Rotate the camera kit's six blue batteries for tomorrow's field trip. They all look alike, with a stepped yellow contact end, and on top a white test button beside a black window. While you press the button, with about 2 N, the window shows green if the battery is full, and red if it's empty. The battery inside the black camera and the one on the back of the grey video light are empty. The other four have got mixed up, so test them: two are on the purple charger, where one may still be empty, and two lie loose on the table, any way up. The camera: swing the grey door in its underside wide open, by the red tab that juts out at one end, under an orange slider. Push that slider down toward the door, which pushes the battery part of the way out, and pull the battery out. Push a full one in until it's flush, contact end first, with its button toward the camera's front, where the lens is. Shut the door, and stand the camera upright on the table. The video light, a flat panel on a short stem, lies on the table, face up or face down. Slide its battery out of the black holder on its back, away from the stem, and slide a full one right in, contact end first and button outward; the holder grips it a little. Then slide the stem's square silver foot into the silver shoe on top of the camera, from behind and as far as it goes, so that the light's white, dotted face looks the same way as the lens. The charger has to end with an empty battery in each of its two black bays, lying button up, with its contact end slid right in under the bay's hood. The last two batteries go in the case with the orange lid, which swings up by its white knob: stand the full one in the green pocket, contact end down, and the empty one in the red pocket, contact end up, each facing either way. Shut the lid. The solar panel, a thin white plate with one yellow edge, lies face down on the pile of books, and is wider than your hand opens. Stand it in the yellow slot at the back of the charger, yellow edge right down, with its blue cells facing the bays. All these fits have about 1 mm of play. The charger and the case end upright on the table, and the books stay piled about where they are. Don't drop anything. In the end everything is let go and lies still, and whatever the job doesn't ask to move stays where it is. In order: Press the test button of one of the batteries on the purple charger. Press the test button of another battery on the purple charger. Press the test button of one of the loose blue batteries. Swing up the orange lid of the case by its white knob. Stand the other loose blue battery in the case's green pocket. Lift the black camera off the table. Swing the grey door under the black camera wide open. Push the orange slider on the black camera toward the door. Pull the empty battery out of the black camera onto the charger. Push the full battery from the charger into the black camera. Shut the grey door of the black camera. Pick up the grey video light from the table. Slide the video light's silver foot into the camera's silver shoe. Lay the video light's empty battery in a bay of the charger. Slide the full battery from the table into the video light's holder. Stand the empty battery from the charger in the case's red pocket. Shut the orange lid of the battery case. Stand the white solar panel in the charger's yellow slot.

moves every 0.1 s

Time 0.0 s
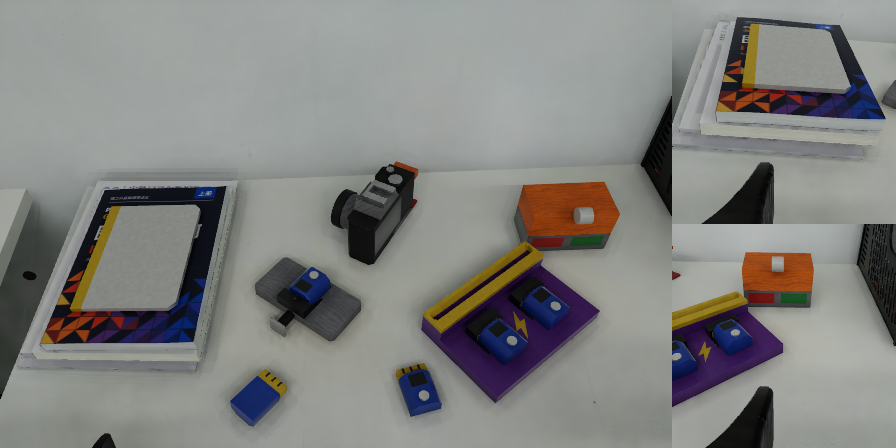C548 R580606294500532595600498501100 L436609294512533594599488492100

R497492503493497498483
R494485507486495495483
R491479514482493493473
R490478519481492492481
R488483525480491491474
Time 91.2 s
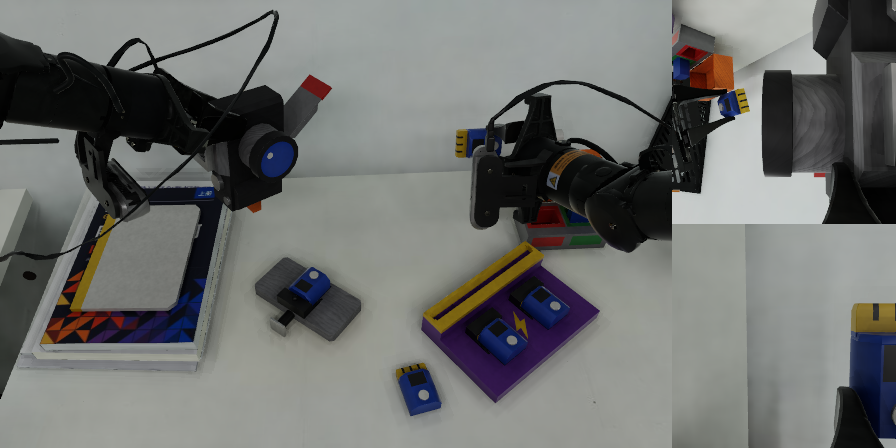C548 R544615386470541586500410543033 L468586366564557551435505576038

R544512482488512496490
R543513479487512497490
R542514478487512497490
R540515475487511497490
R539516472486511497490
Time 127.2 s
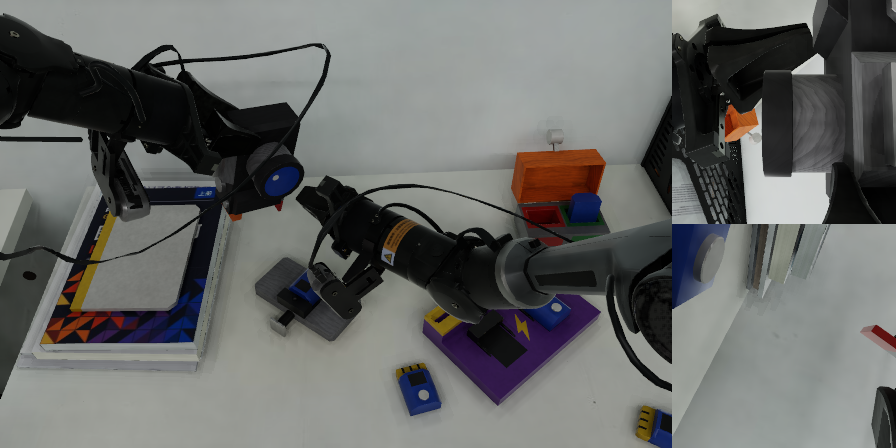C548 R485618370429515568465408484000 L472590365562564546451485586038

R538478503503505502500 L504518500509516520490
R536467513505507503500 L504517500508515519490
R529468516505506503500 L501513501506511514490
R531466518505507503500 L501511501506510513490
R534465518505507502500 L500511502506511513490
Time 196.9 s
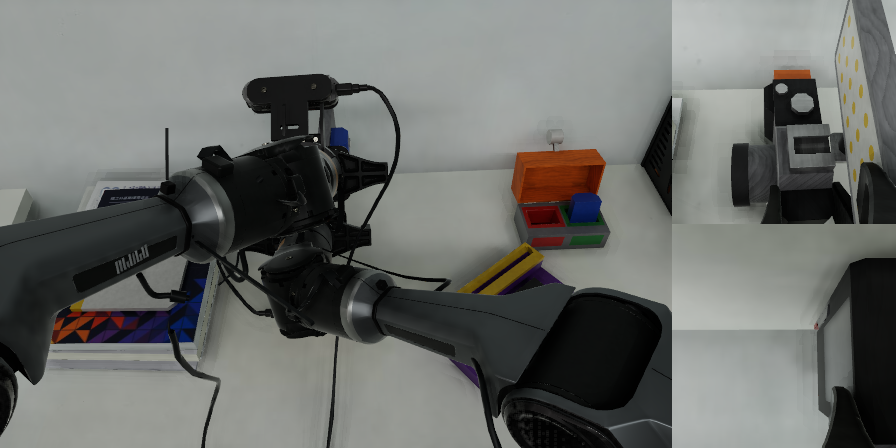C548 R487631374500550587400501500038 L492605368509564576600493493014

R502500500 L481502501499495504490
R502500501 L482502501499495504490
R502500501 L482502502499495504490
R502500500 L483502502499496504490
R503500501 L485502501499496504490
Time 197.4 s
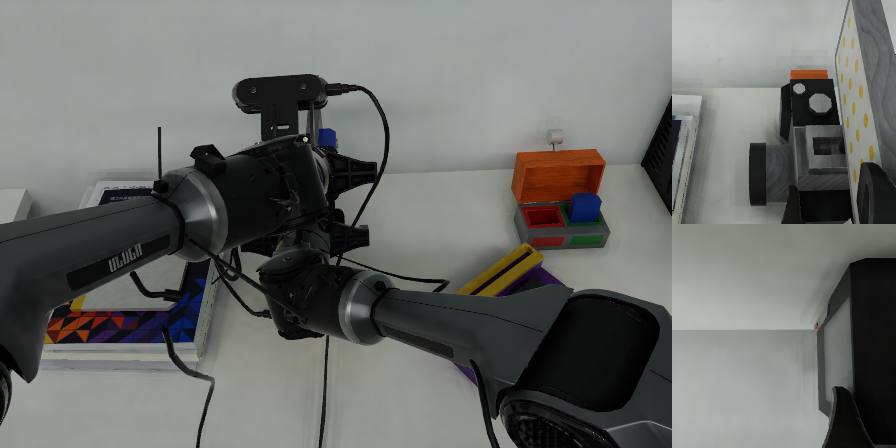C548 R486631374500550587400501499038 L487605368504564576600496498014

R504500501 L494500500
R504500501 L506501500
R504500501 L506501500
R504500501 L506501500
R504500501 L505501500
R503500501 L505501500
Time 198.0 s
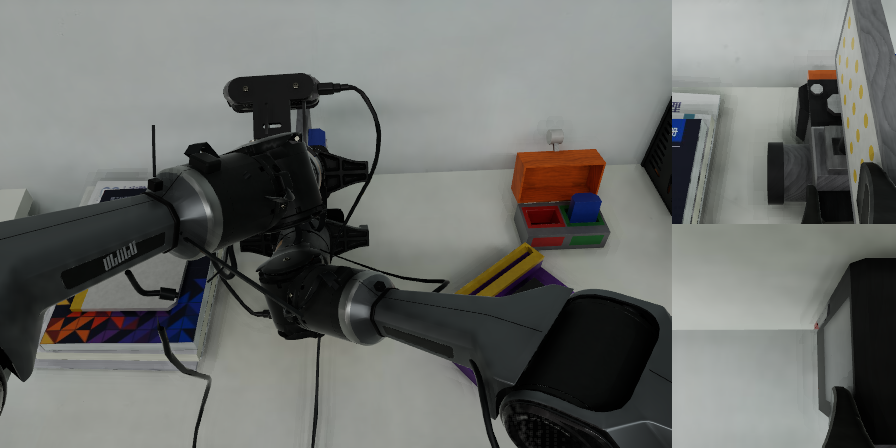C548 R487631374500550587400501499038 L486605368502565576600498499014

R503500501 L505500500
R503500501 L504500500
R503500501 L504500500
R503500501 L503500500
R502500501 L502500500
R502501500
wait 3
L500501500
L500501499500500500520
L500501499500500500520
L500501499500500501515
hold
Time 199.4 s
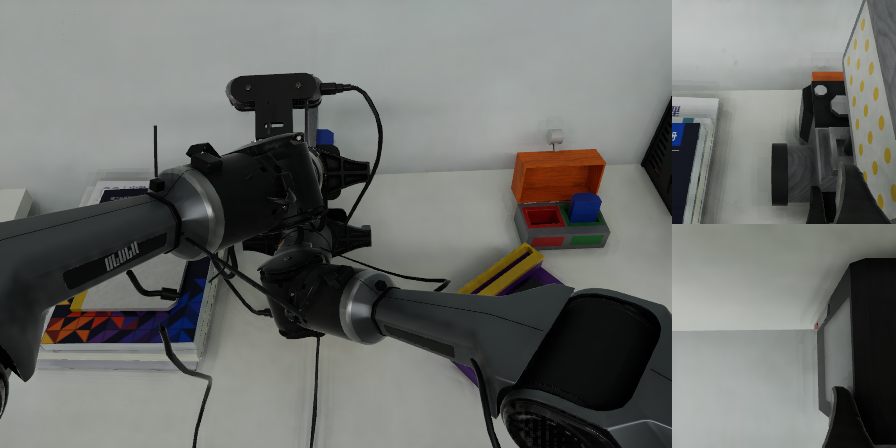C548 R487631374501550587400500501038 L486605369502564577600499498033

hold
hold
hold
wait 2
R499500500500500500520 L500497494
R499500500500500500520 L501492488
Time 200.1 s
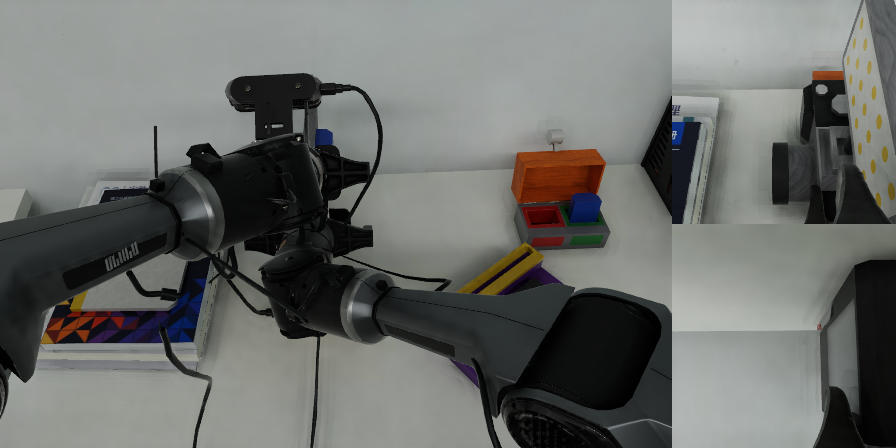C548 R489631374502550587400501502049 L486605368502564577600499498033

R498500500500500500514 L501492489
R491496498 L501490488
R490496498501497501500 L501491487
R491497498 L501492486
R491496498 L501494490
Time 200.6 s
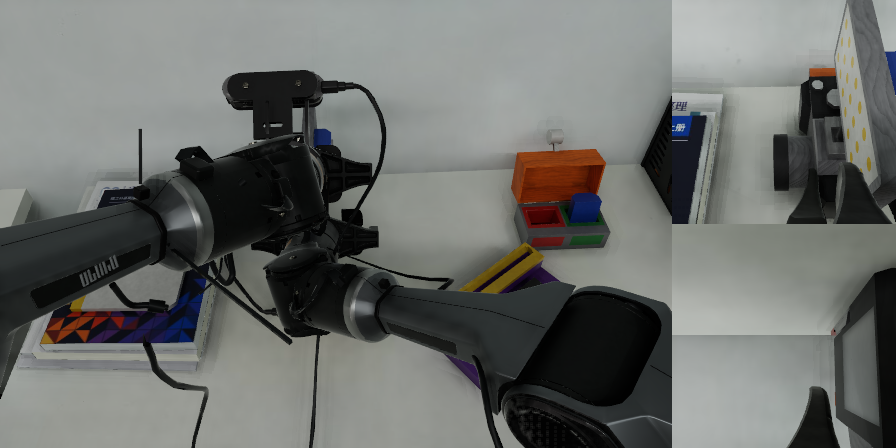C548 R490632375504550586400502503057 L486601364502564577600499498033

R492496498 L500495491
R493496499 L500496491499500499500
R494496499 L500495490
R495497499 L501494490
R496498499 L501494490
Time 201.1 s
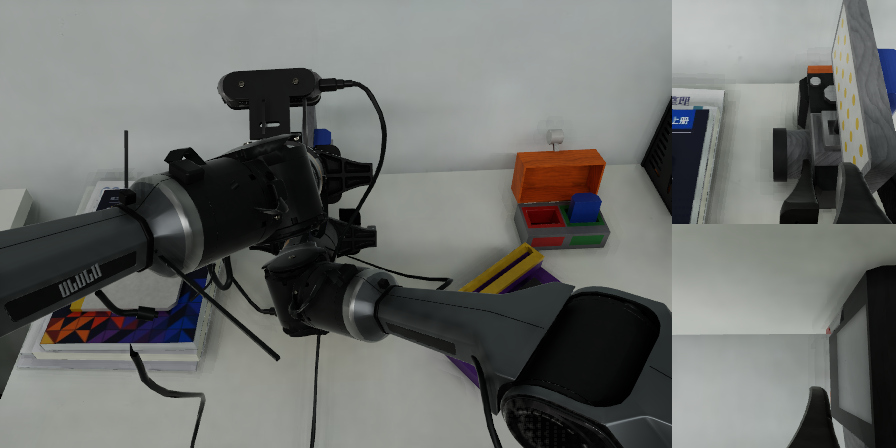C548 R489632375503550586400501502057 L486599361502564577600498498033

R498498500 L501496493
R499498500 L500499495
L500500497
L500500497
L501500497
L501500497
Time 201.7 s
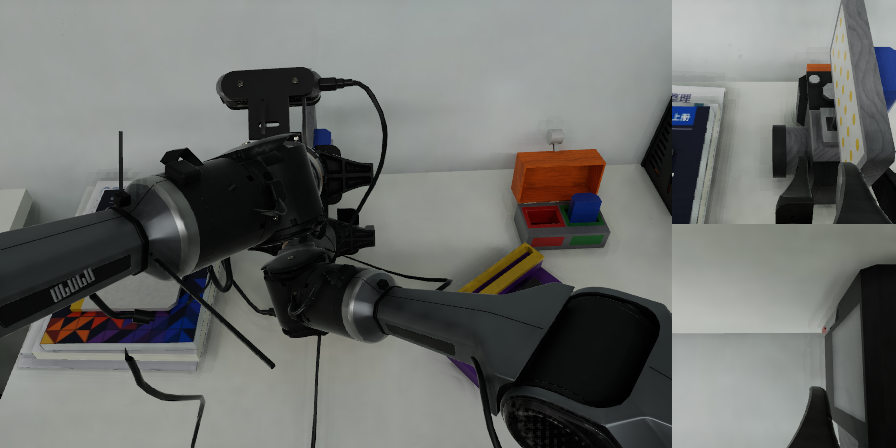C548 R489632375502550587400501502057 L486598360502564577600498498033

L500500498
hold
hold
hold
hold
R499495490
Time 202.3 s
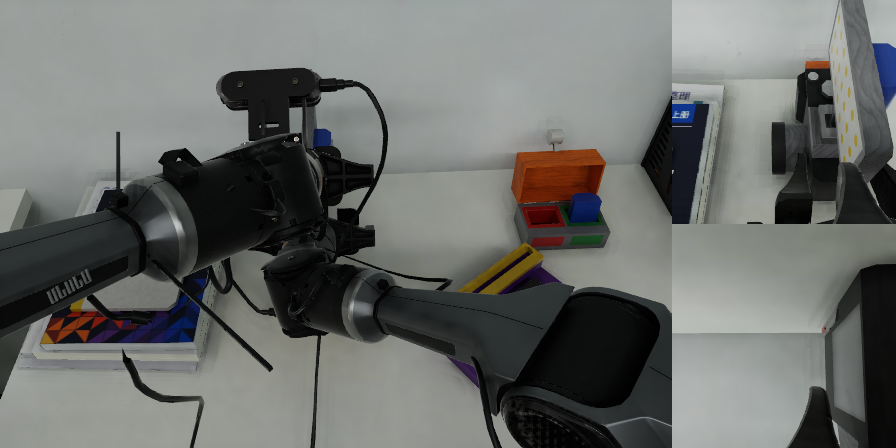C548 R489631374502550587400501501057 L486598360503564577600498498033

R499491479
R499487471
R501485468
R518490476497505500500 L489503497497502505500
R534496483495510501500 L479507495494504511500
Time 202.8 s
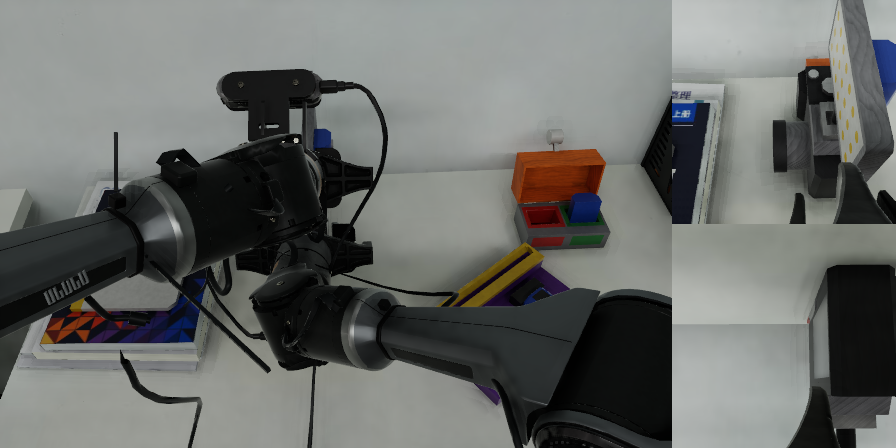C548 R488627363501551586400501500057 L486599359502565576600501496033

R537500491495511501500 L478508495494504512500
R543504491494514502500 L477508497494504513494
R547505490493516502500 L478508499494504513494
R551505488492517502500 L478508500493505513500
R552505486492518502500 L478508500493506513500
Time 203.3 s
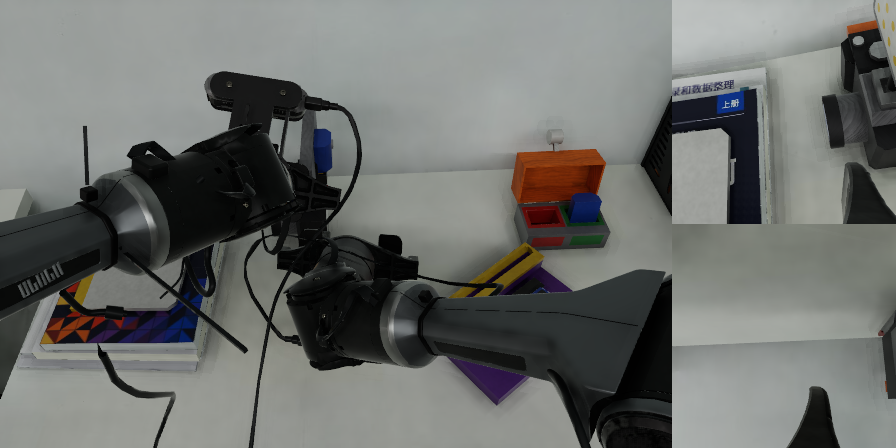C548 R503627358513558581401500516057 L477602358495572570598518489027

R553505485492518502500 L479508501492507512500
R552505483492518502500 L481508502492507512500
R539505488494514501500 L487505502495505508500
R539505486494514501500 L488504503495505508492
R541505483494515501500 L488505504495506508492
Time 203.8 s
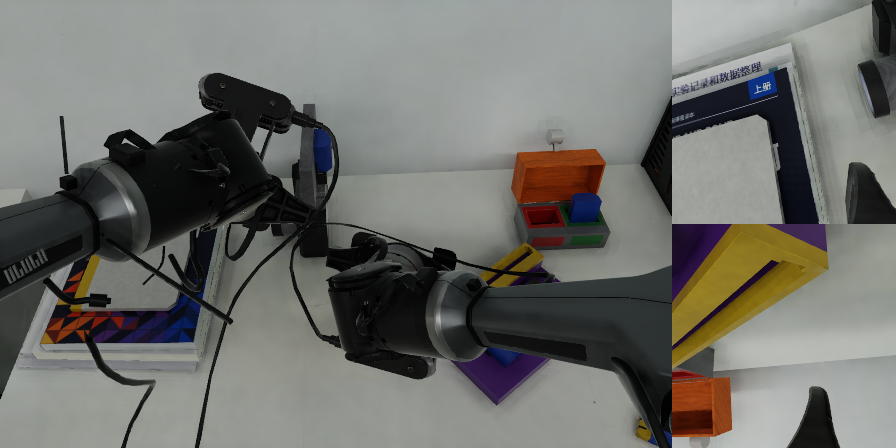C548 R517627352525564573406500533057 L470604358489577563593531478022

R548505480493517502500 L485507505493508510500
R538504485495514501500 L489506505495505507500
R538505483495514501500 L490507505494506507500
R540505480495515501500 L489507506493507507500
R546506476494517502500 L487508506492509508500
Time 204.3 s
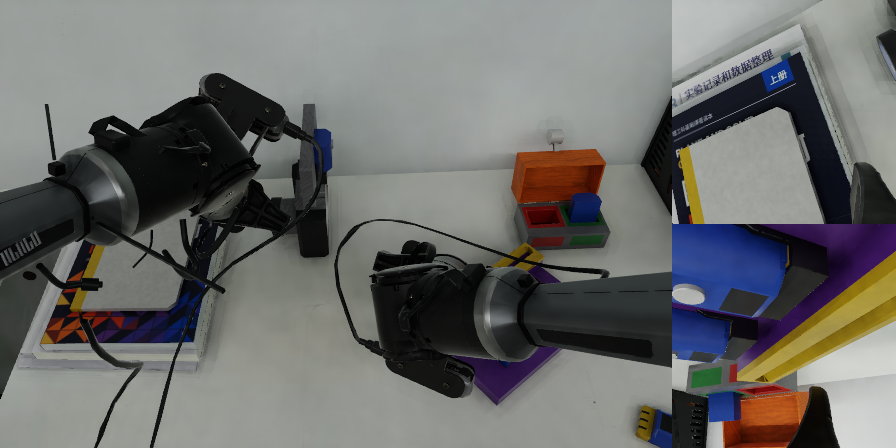C548 R531628345535569564412500548057 L465606359487581558585539466020

R536505483495514501500 L490506505494506506500
R535505481495515502500 L490507506494507506492
R538505478494516502500 L489508507494509506492
R542505474494518502500 L488508507493510507495
R544506472493520502500 L486509508492512507500
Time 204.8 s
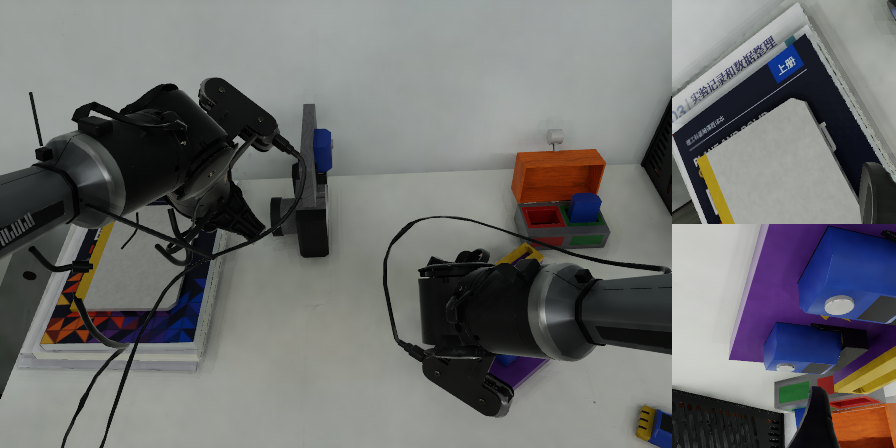C548 R543628337543573553422500563057 L460609360485584551576543451012

R544506470493521503500 L486509509491513507500
R538506473494519503500 L488508509492512506500
R538506471494521503500 L487509510492514506495
R538506469494523504500 L486510511492515506495
R531505474495519503500 L489508510494512505500
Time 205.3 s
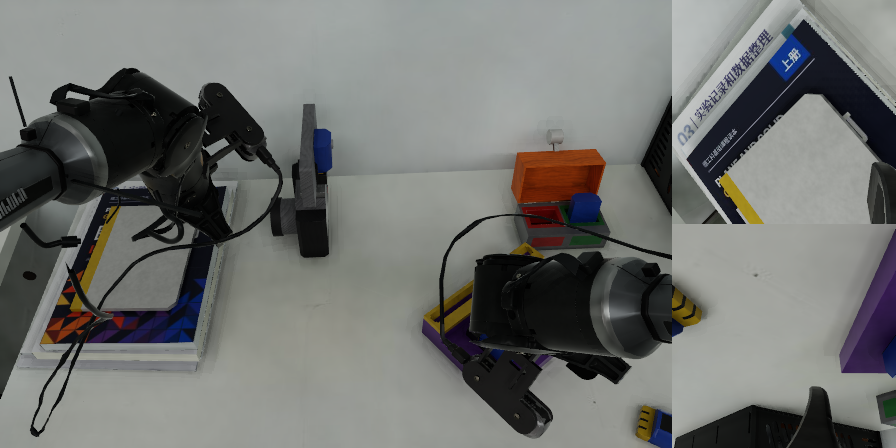C548 R556629327550579536440501580057 L454612363486589544561543433005

R530506473495520503500 L488508511493514505495
R530506471495522504500 L486509514493516505500
R531507469495525506500 L484509517492521505500
R530507468495527507500 L482510519493522505500
R525507470496527508500 L482510521494523504500
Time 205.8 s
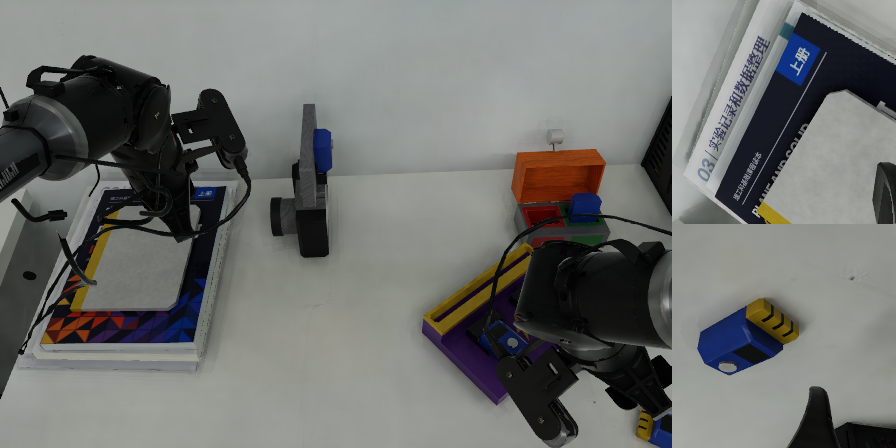C548 R566631318551584519465500594057 L447615368490592538538539416000

R522506472496527508500 L482511522495524504500
R517506475497527508500 L481510525497524503500
R514506478497526508500 L480510526499523503500
R510505483497519505500 L486507520500516502500
R508504487497516504500 L489506519501512501500
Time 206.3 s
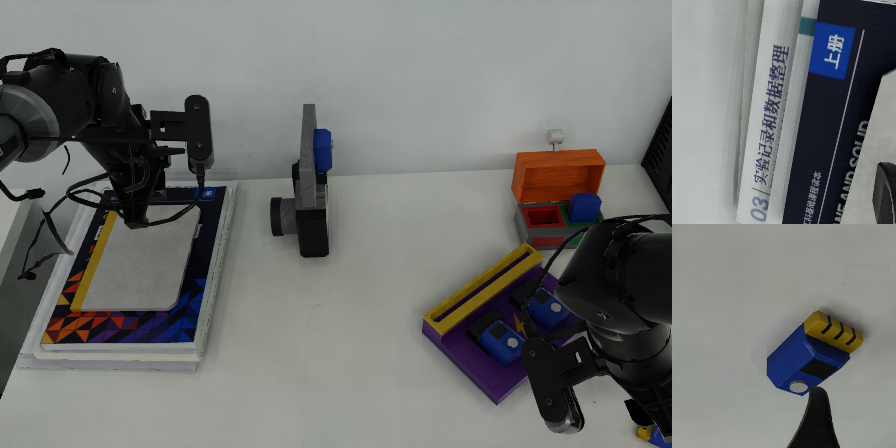C548 R570632312545589504494499600057 L440619376497593536510536407000

R506503489498513503500 L490504518502509501500
R505502490498512504500 L491504518502508500500
R504502491498511503500 L491504516502506500500
R504502491498510503500 L492504514502505500500
R503502492498509502500 L493504512502504500500
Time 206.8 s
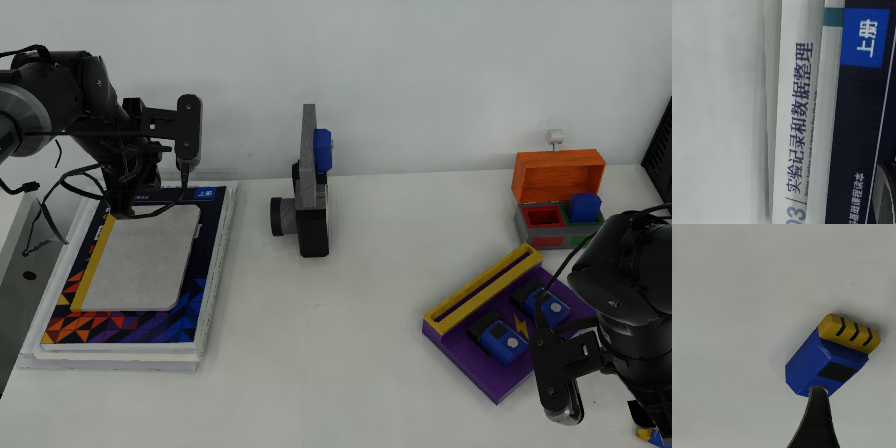C548 R571633310542591499506499600057 L437620382500593538499538407000

R503502493498508502500 L494503511502504500500
R503502493499513505500 L496502509
R503502493500520507500 L498501507
R502501494500524509500 L499501505
R500501497501526510500 L499501505
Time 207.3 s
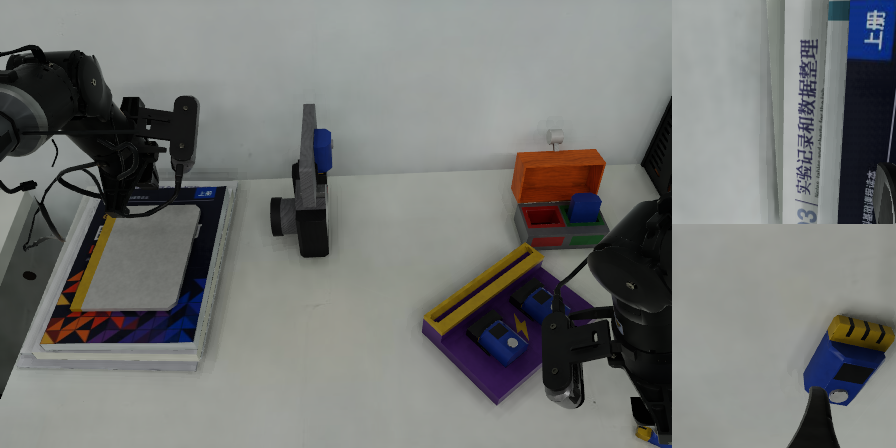C548 R572633309535593492525499597057 L436620383501592538496538408000

R499500500502526511500 L499501505
R499500501502526511500 L499501504
R498500501501518508500 L499500503
R497500501501511505500 L500500502
R498500500500505503500 L500500501
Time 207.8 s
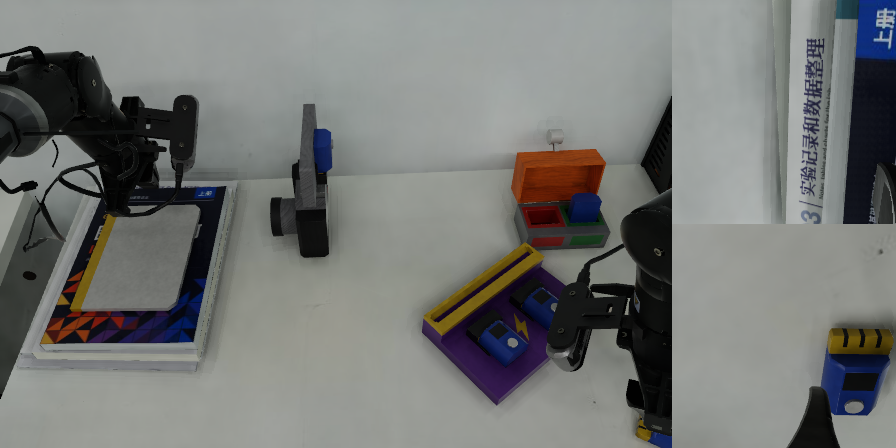C548 R571633309524596486547501588057 L436621384501592539497539408000

R499500500500503502500
R499500500500503502500
R498500500500503502500
hold
R501509499500501501494
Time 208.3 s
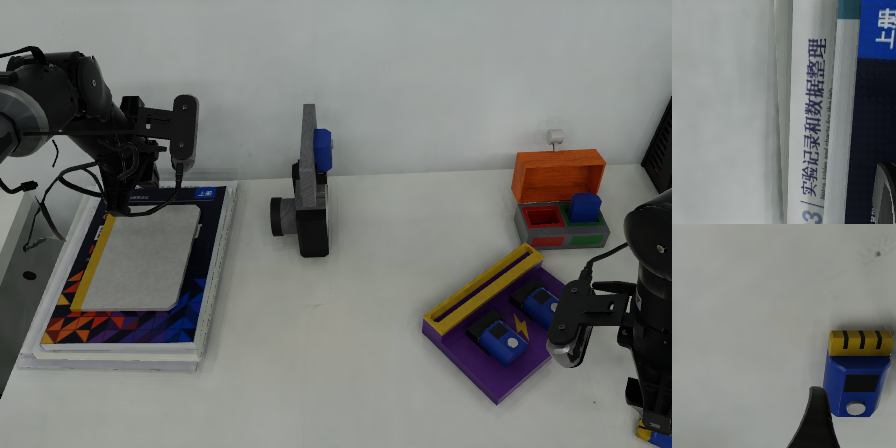C548 R571633309522596486549501587056 L436621384502592539497539408000

R503516498500500500494
R504519496
R504521494
R505519493
R505517493
